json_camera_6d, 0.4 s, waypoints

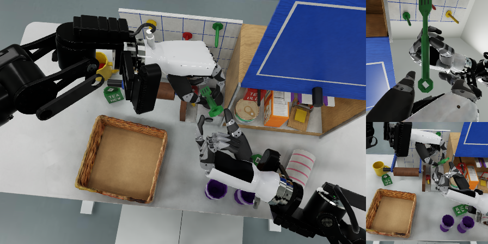R 57 -12 501, -25 -97 3, -97 25 4, 35, tips -3 137 201, -2 176 212, -19 118 166, -41 124 160, -62 131 156. L 54 -44 547, 49 66 57, 85 -50 -15, 12, tips 13 124 200, 15 158 215, 27 115 170, 49 119 164, 70 124 158. Camera 757, 1 -32 -95
{"right": {"position": [0.057, -0.012, 0.501], "rotation": [0.049, 0.020, 0.999, -0.966, 0.253, 0.042], "gripper": 0.035, "thumb": [-0.003, 0.137, 0.201], "index": [-0.002, 0.176, 0.212], "middle": [-0.019, 0.118, 0.166], "ring": [-0.041, 0.124, 0.160], "little": [-0.062, 0.131, 0.156]}, "left": {"position": [0.054, -0.044, 0.547], "rotation": [-0.184, -0.557, 0.810, 0.854, -0.499, -0.149], "gripper": 0.012, "thumb": [0.013, 0.124, 0.200], "index": [0.015, 0.158, 0.215], "middle": [0.027, 0.115, 0.170], "ring": [0.049, 0.119, 0.164], "little": [0.070, 0.124, 0.158]}}

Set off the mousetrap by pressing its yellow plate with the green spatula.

{"right": {"position": [0.052, -0.030, 0.502], "rotation": [0.051, 0.020, 0.999, -0.966, 0.254, 0.044], "gripper": 0.033, "thumb": [-0.003, 0.137, 0.202], "index": [-0.002, 0.176, 0.212], "middle": [-0.019, 0.118, 0.166], "ring": [-0.041, 0.124, 0.160], "little": [-0.062, 0.131, 0.156]}, "left": {"position": [0.054, -0.044, 0.547], "rotation": [-0.184, -0.556, 0.810, 0.854, -0.499, -0.149], "gripper": 0.000, "thumb": [0.013, 0.124, 0.200], "index": [0.015, 0.158, 0.215], "middle": [0.027, 0.115, 0.170], "ring": [0.049, 0.119, 0.164], "little": [0.070, 0.124, 0.158]}}
